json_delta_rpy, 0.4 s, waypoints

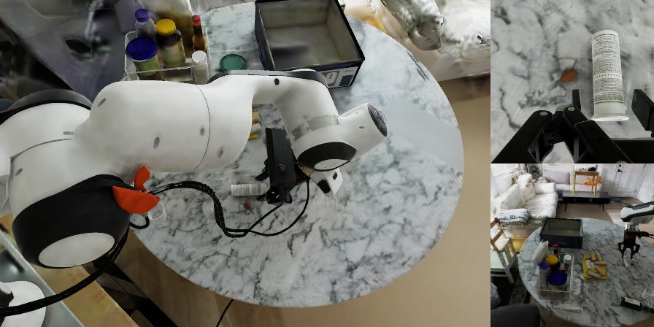R 567 -225 30, -41 42 -81, 74 67 -3, 54. Camera 300 -388 774, 35 29 -89, 64 -77 1

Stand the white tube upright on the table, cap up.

{"arm": {"position": {"x": -5.4, "y": 11.3, "z": -11.6}, "rotation": {"roll": 0.6, "pitch": -1.8, "yaw": -0.1}, "grip": 0.60}}
